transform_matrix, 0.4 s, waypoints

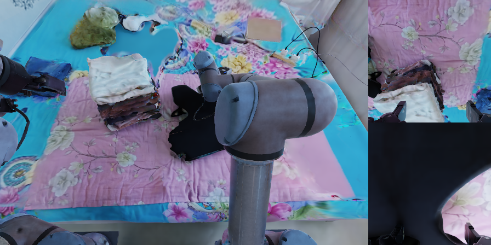R 673 -226 71, 14 -46 -88, 95 30 0, 88. L 375 362 429, 48 -1 -88, 1 100 -1, 88. Camera -5 -3 828, 57 -2 -82, -1 -100 1
right matrix: -0.267 0.953 0.142 0.673 0.837 0.302 -0.457 -0.226 -0.478 -0.003 -0.878 0.071; gripper: 0.088
left matrix: -0.876 0.006 0.482 0.375 0.000 1.000 -0.013 0.362 -0.482 -0.011 -0.876 0.429; gripper: 0.088

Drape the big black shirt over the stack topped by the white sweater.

right matrix: -0.261 0.955 0.138 0.673 0.839 0.295 -0.456 -0.226 -0.476 -0.004 -0.879 0.069; gripper: 0.048
